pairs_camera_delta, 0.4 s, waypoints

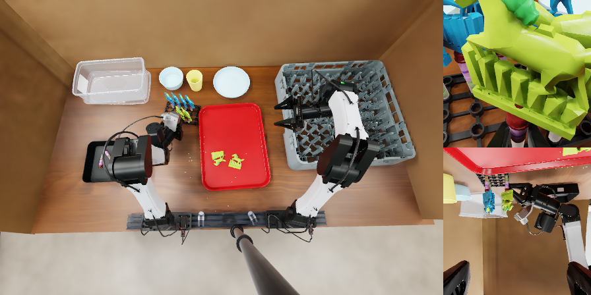R 210 -120 761, -89 8 44, -10 93 -35, 67. L -190 -129 941, 37 -70 60, 92 39 -12, 14. Camera 895, 0 -31 -95

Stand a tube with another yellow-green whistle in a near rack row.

R: position x=-13 y=+16 z=+10 rotation rx=+5.9 ry=+3.8 rz=-13.9 grip=+1 | L: position x=-12 y=+24 z=-10 rotation rx=-0.3 ry=-0.1 rz=-0.5 grip=+10
